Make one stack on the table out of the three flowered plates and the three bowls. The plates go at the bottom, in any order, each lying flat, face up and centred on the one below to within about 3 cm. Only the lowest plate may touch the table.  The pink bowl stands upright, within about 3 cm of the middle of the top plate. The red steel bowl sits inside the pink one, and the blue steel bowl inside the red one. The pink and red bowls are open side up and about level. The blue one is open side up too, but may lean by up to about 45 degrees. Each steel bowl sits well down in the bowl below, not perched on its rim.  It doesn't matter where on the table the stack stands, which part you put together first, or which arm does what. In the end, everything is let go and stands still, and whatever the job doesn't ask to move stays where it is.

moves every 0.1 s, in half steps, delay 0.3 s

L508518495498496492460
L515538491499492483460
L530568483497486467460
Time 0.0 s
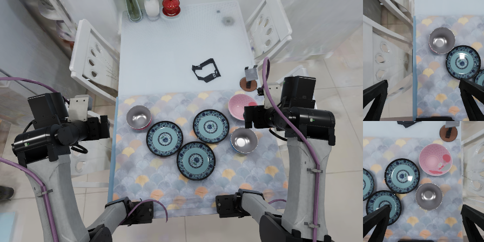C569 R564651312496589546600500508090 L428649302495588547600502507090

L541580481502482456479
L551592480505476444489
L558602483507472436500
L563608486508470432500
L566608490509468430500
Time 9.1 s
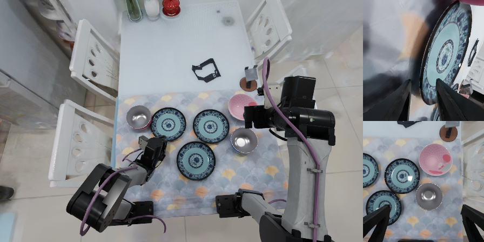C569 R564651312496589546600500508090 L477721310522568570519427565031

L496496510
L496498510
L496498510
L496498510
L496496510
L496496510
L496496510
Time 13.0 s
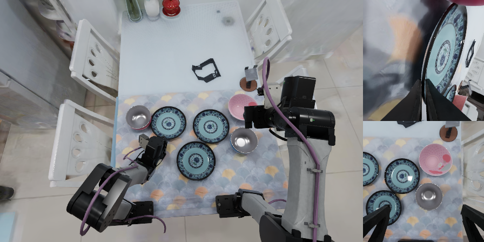C569 R564651312496589546600500508090 L477720312520567571520426564004

L541414476503576495497
L548426450502584494497
L558448423500586493497
L563458412500588493497
L562466409502588489497
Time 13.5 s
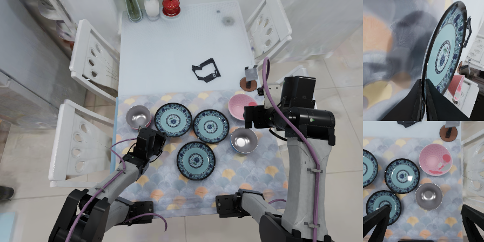C569 R564651312496589546600500508090 L480707312535568564535427559004

L563464412505586489497
L560462413507586485497
L560460413508584484497
L557468418507582481497
L553480420505580482497
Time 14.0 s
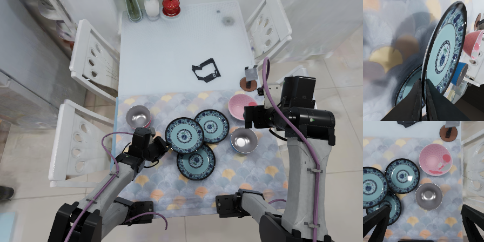C569 R564651312496589546600500508090 L487705297559572535561431539004

L544498438502562482497
L536508454500542481497
L528496471501526479497
L526486478503518481497
L525478480501514479497
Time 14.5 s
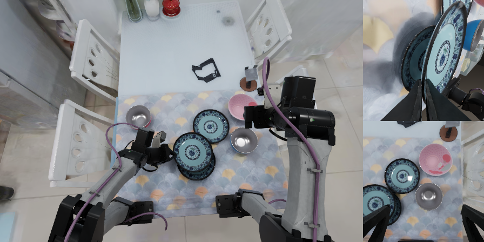C569 R564651312496589546600500508090 L493706286568573510571431514004

L525478480501514479497
L526478478500512478497
L524478477498512480497
L524478477498512480497
L524478477498512480497
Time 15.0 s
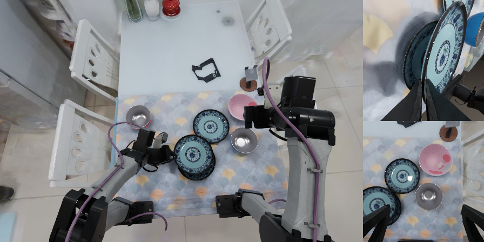C569 R564651312496589546600500508090 L493708286568572508572431509004

L523478479498512480497
L523478479498512480497
L524476477497512479497
L523476479497512479497
L523476479497512479497
L523478479497510482497
L523478479497510482497
L523478479496510481497
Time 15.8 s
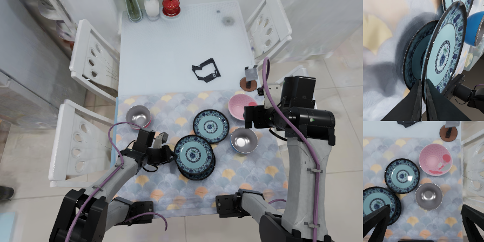C569 R564651312496589546600500508090 L493708285569572508572431508004

L523478479496510481497
L522478481497510482497
L522478481497510482497
L522478481496510481497
L522478481497510482497
L522478481497510482497
L522478481496510481497
L522478481496510481497
L522478481497510482497
L524488477497510482497
L526496474497510482497
L528508468496510481497
L528516468495508482497
L527518472496508481497
L527512479497506482497
L526506486500506481497
